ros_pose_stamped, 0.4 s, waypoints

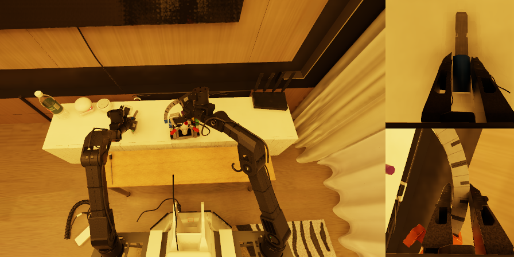R 529 37 276, 70 54 -47, 35 31 88, 17. L 573 326 43, 74 -12 -67, -27 -95 -13, 18. Camera 34 -14 982, 45 0 -89, -1 -100 0
right_pose: {position: {x: 0.5291, y: 0.0369, z: 0.2756}, orientation: {x: 0.365, y: 0.775, z: 0.459, w: 0.236}}
right_gripper: {position: 0.0167}
left_pose: {position: {x: 0.5726, y: 0.3263, z: 0.0429}, orientation: {x: -0.900, y: 0.152, z: -0.408, w: 0.005}}
left_gripper: {position: 0.0178}

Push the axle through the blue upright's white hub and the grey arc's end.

right_gripper: {position: 0.0000}
left_pose: {position: {x: 0.5630, y: 0.2896, z: 0.0714}, orientation: {x: -0.793, y: 0.362, z: -0.491, w: -0.007}}
left_gripper: {position: 0.0000}
